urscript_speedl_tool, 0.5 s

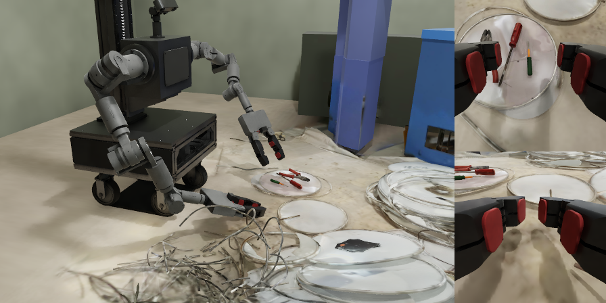R 152 898 1686, 86 35 37, 39 1 -92, 34. L 249 806 2077, 42 79 -45, -76 3 -65, 106. Camera 952, 0 34 94, 100 0 0

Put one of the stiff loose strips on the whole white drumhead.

speedl(in_tool([-0.102, -0.002, -0.210, -0.13, 0.22, 0.04]), a=5) # right
rq_move(61) # right
speedl(in_tool([0.000, 0.000, 0.000, 0.00, 0.00, 0.00]), a=5) # left
rq_move(0) # left
